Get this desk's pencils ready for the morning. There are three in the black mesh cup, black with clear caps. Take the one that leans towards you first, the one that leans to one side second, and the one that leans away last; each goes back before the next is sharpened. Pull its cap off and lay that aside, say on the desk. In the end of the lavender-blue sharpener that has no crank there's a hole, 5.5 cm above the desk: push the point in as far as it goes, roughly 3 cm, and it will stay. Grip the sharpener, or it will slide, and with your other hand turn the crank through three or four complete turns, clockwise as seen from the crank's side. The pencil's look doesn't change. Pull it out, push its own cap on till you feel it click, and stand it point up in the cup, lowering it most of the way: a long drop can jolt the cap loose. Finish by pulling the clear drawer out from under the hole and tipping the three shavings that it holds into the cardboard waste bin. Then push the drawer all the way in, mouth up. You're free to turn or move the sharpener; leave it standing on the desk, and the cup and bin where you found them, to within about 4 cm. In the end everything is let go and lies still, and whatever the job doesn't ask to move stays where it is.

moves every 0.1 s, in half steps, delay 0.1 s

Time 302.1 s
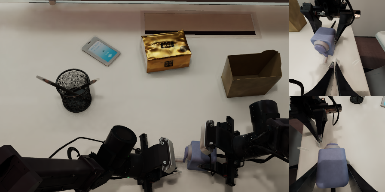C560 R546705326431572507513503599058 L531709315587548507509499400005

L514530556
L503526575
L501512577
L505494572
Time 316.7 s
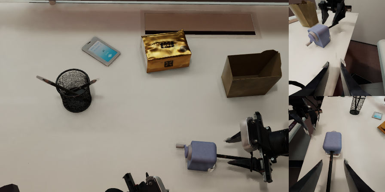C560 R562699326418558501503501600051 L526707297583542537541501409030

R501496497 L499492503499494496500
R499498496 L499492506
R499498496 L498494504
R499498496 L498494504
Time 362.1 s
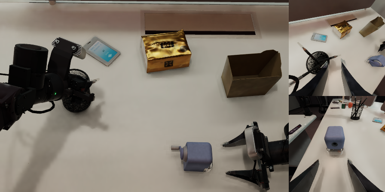C560 R562706324409542499501503600069 L476674358551565557582483446034

R499496506 L610518421520562494513
R499496506 L611526425520562494513
R498498504 L612536429519560492521
R498498504 L609546433519560492515
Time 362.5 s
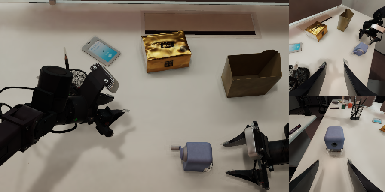C560 R562706324409541499501503600069 L496679343572557539555487418049

R501498504 L609550436519558492522
R501496504 L611548435519558492515
R498496504 L611548435517560493522
R498496504 L609546433517560493515
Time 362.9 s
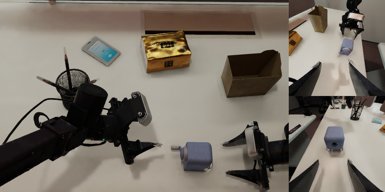C560 R562706324409542500501502600069 L517689331584551515522493403076

R498496504 L567524457513538494509
R499496503 L527506479508518494500
R499496503 L503494498505506497500
R498496504 L501494502
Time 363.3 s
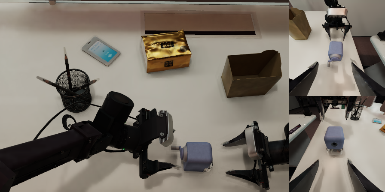C560 R562706324409542500501502600069 L528694325587549500501498400087

R498496504 L502498496
R498496504 L501500494
R498496504 L500502493
R498496504 L500502493
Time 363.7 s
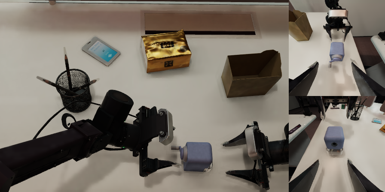C560 R562706324409541500501502600069 L528693325588548501501499400087

L500502493
L500502493
L500502493
L499502496
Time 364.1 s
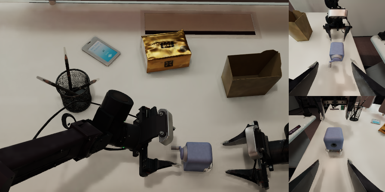C560 R562706325409540500501502600069 L528693325588548500501500400087

L499502496
hold
hold
R490508500 L517520496
R481516501 L532538493500504500500
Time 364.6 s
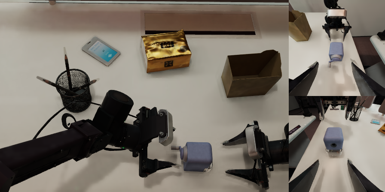C560 R562706325409540501502502600069 L528694325588548500500499400087

R467526501 L541538496
R458530502500498500500 L543524503
R459522504 L544512509
R467514505 L543516507
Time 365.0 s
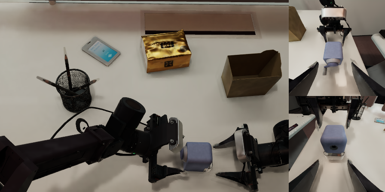C560 R555710324409540499500502600069 L535701323587548496497499400087

R472506505 L541518506
R473502503 L541518506
R483500504 L527510508500496500460
R492500503 L512502507500496500460
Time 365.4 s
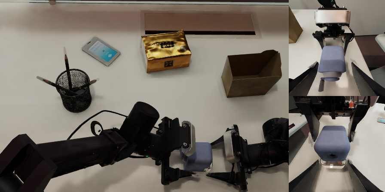C560 R550712324409541499500502600069 L542705323587549496496499400081

L503496508502496499471
L502496506502496499490
L502496506502496499490
L502496506502496499490
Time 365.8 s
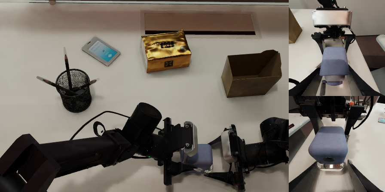C560 R549712324409541499500502600069 L543705323587548497497498400057

R500498500500502500476 L502496506
R500498500500502500476 L502496506
R501498502500500500486 L502496506
R502498503502500499490 L502496503
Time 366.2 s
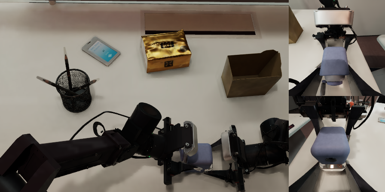C560 R549712324409541499500502600056 L543705323588548497498499400057

R501498502500500500490 L502496503
R501500502500500500490 L502498503
L501498502
hold
L502498503
L502498503
R511500502
R522500500
R536500500
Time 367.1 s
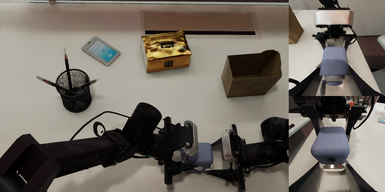C560 R550712324409541499500502600056 L544705324588548498498499400057

R550502500 L496500501
R560504500 L493504500
R565512497498502494490 L487510499
R565518497498502489490 L482518498494502506490
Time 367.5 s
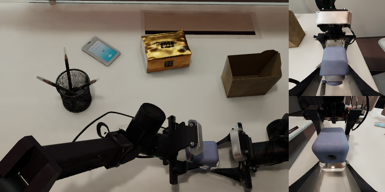C560 R555709325407537499499501600056 L546703324589546500499501400057

R548512496500502493490 L486510497
R517502493 L502496492
R515504490 L503496493
R518506490 L503496493
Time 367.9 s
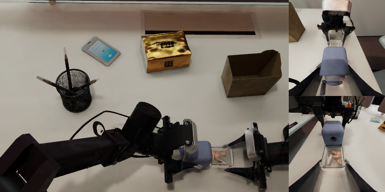C560 R563711326408540502502500600056 L543705325587549500501498400057

R516506492 L502496492
R515506490 L503496493
R513506491496496498490 L503496493
R508506490496496498490 L503496493
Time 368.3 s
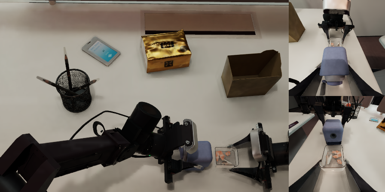C560 R566710326408540502502500600056 L543705325587549500501498400057

R503506491 L503498493
R500506490 L503498493
R499506491 L503496493
R499506491 L501496494
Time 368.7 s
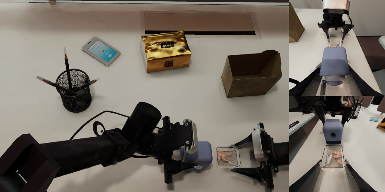C560 R567710326408540502502500600056 L543705324587549499500498400057

R499506491 L502498496
R499506491 L502498496
R499506491 L502498496
R500506493 L501498494
R499504496 L502496496
L502496496
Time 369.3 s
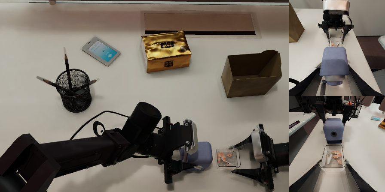C560 R567711325409541501501501600056 L543705324587549499500498400057

L502498496
L502498496
L501498497
L502498499
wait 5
R503484501
R507466503
R512436511500516500490
R521414520502530499490
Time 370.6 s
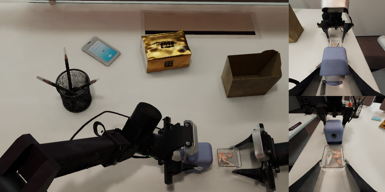C560 R567708324409541500501503600056 L543705324587548498499498400057

R526410531501550502490
R525418536502562503490
R525422541502568503490
R529420546502568503490
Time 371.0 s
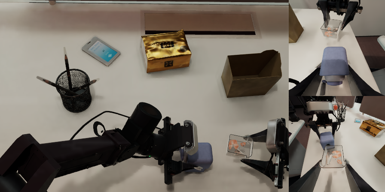C560 R572694327414543526530502595056 L543705324587548498499498400057

R531422549503568505490
R534428550503568505490
R536436553502570503490
R536436553504570502490
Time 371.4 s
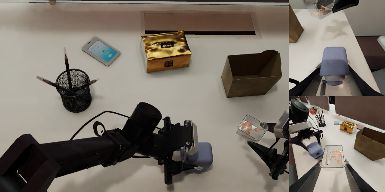C560 R577682333432543559566503575056 L543705324588548498499498400057

R536440553506570501490
R537442552506570501490
R540448552506570501490
R541448550508570502490
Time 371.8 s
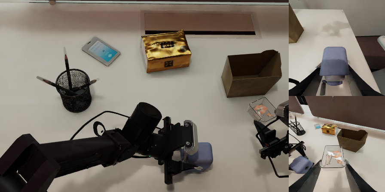C560 R582675340462546580591503542056 L543705324588548498499498400057

R541448550510572500490
R541444550512572499490
R532450536512548499490
R522462522512524499490
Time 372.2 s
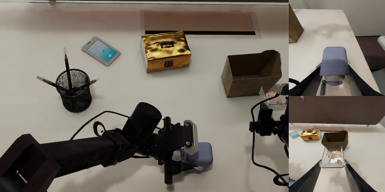C560 R587671347497547588600500503056 L543705324588548498499498400057

R512474511510508500490
R507474510510504500490
R505474511510502500490
R504474509510502500490
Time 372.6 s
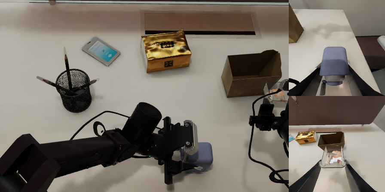C560 R588671348502547588600500498056 L543705324588548498499498400057

R504474509510502500490
R502474511510502500490
R504474509510502500490
R505472511512502499490
R502472511512502499490
R503472512512502499490
R505472511512502499490
R505466533514500493490
R505460554518498488490
R508460584526494478490
R508464598529492471490
R507468606531492467490
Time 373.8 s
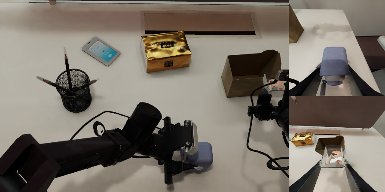C560 R589671357502544590600493501056 L543705324588548498499498400057

R507464606531492467490
R507462606534492468490
R508462605534492468490
R507462568524484438490
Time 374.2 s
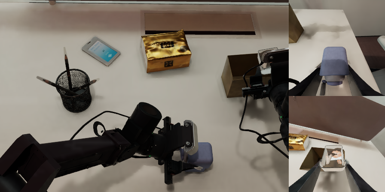C560 R589672376503534594596475506056 L543705324588548498499498400057

R503460529515478408490
R502458511513474390490
R501462509509474385490
R503464508509474385490
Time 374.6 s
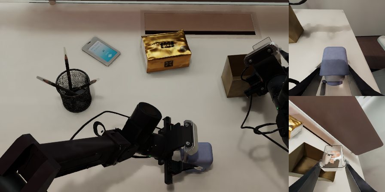C560 R589672381503529596568429520056 L543705324588548498499498400057

R502468506508474383490
R504468507508474383490
R504468507508474383490
R503470505508474383490
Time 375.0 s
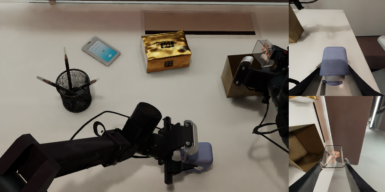C560 R588671381503529596502404529056 L543705324588548498499498400057

R503470505508474383490
R503470505507474385490
R502470506507474385490
R502470506507474385490
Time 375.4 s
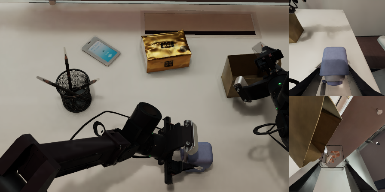C560 R588672381503528596435427523056 L543705324588548498499498400057

R502470506508474383490
R503472505509484424490
R503470505510492464490
R503472505509498489490
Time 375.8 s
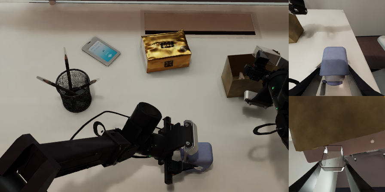C560 R588672381502528596404473510056 L543705324588548498499498400057

R502472506509500496490
R503474505511502498490
R503472505511502498490
R504472507512502499490
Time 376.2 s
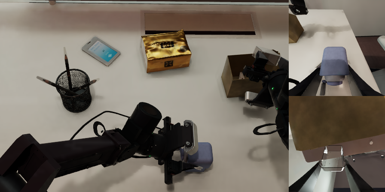C560 R587672381502528596403476509056 L543705324588548498499498400057

R504472507512502499490
R504470507512502499490
R503470505512502499490
R503470505511502498490
R503472505511502498490
R504472507512502499490
R505470497512512540490
R503470486513520580490
R503466479514528606490
R502460477517530614490
R502460477518530616490
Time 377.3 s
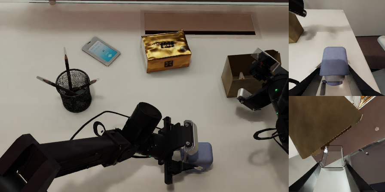C560 R587672378502529596426437521056 L543705324588548498499498400057

R503464479516530617490
R504462481516530617490
R501462480516530617490
R500462478515530615490
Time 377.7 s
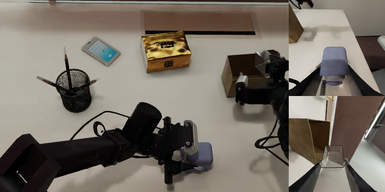C560 R587671373502529596489405529055 L543705324588548498499498400057

R501464480515530615490
R489482459491500590490
R476504439472466565490
R462518426461442550490
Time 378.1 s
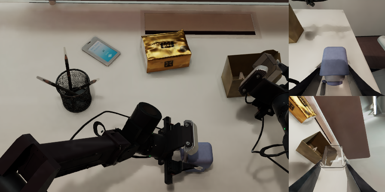C560 R587670366493534594548418533055 L543705324588548498499498400057

R454526425458436545490
R451526424459434542490
R452530426462436540490
R454544425462440537490
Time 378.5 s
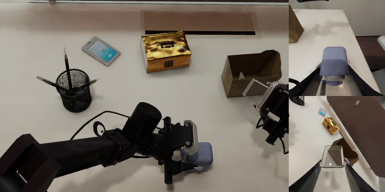C560 R580676352449549571549449571055 L543705324588548498499498400057

R456552424464442536490
R458558427467444534490
R458566427469446533490
R458572427472448533490
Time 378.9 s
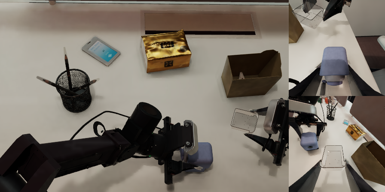C560 R573689339419549534528481594055 L543705324588548498499498400057

R461574428474452532490
R465570441482462527490
R469564458487470521490
R479550480497484509490
